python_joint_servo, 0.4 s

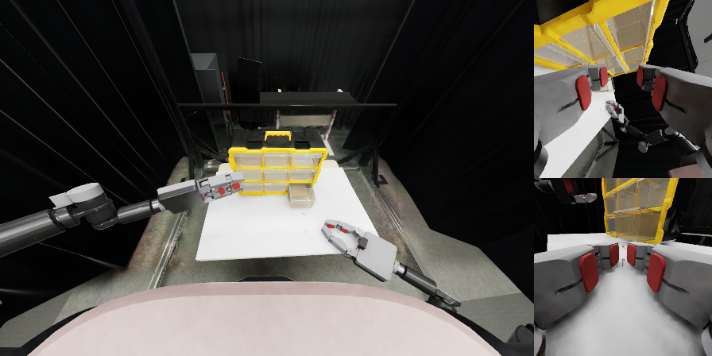R joints -117 74 -87 60 -49 75 -147, 364 -267 21, 63 78 -8, 78 -63 0, 21. L joints -106 -36 139 -107 -157 22 39, 459 99 223, 44 -90 -9, -24 -21 95, 61. Torso joints 21. Base. Camera 78 -1 675, 66 -1 -75, -1 -100 0
right.servo_j([-2.042, 1.296, -1.512, 1.039, -0.849, 1.306, -2.569])
right.gripper.move(0.021)
left.servo_j([-1.845, -0.634, 2.432, -1.869, -2.737, 0.390, 0.679])
left.gripper.move(0.061)
torso.move(0.021)
base.move(0.000, 0.000, 0.000)

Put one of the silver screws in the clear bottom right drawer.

right.servo_j([-2.036, 1.303, -1.495, 1.025, -0.863, 1.322, -2.565])
right.gripper.move(0.022)
left.gripper.move(0.060)
